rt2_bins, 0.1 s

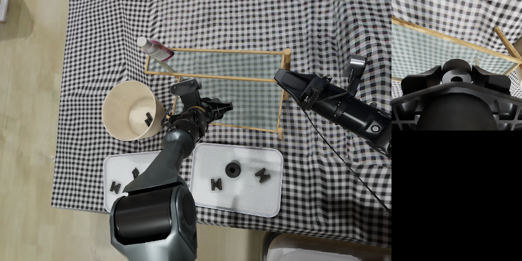R 483 223 367, 51 86 -1, 0 1 100, 9. L 444 419 200, 36 9 -93, -26 97 -1, 51. Camera 296 211 931, 11 31 -95, 8 -95 -30

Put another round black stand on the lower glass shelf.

0 128 128 128 128 128 128 255 138 131 128 128 128 128 142
